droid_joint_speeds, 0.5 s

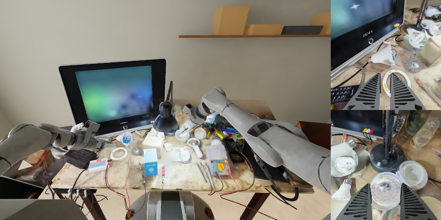R joints -36 -15 -35 -64 4 -65 37, 454 -94 68, 39 31 -86, 61 -79 -1, 80. L joints 82 56 4 -98 -35 46 -30, 339 340 77, 60 -35 -72, -50 -87 1, 27. Base. Camera -240 25 642, 86 -1 -50, -1 -100 0

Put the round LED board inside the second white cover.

[0.00, 0.00, 0.00, 0.00, 0.00, 0.00, 0.00, 0.21, 0.00, 0.00, 0.00, 0.00, 0.00, 0.00, 0.00, 0.77, 0.000, 0.000, 0.000]
